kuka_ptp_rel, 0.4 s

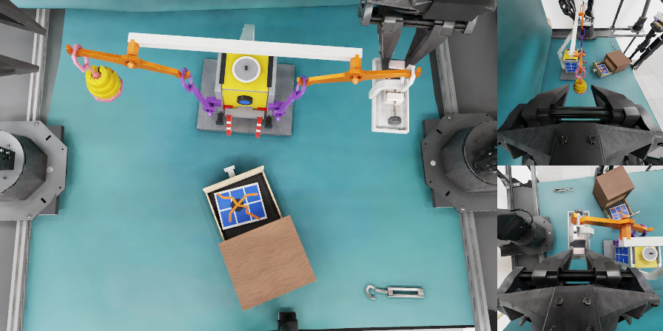R joints -48 -7 15 27 106 -129, 114 -235 243, -59 5 -81, 11 99 -2, 25. L joints 90 -46 43 120 -95 -92, 114 290 308, -6 -86 -51, -100 6 2, 49. Camera -150 0 778, 20 -1 -98, -2 -100 0

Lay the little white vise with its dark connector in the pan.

R: PTP_REL {A1 0.11, A2 0.23, A3 0.26, A4 -0.02, A5 -0.47, A6 -0.16}
R: GRIP(13.2)
L: GRIP(49.7)
